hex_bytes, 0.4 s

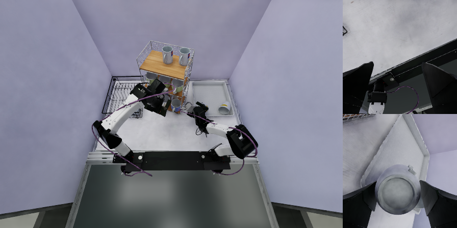R 214 836 530, 2 38 93, 54 -78 31, 79. L -88 689 411, 24 92 30, 89 -8 -46, 91. Camera 956, -1 87 50, 100 1 0

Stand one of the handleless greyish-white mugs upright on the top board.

9327226A27AC9015F69637FD81683D82578B85F000
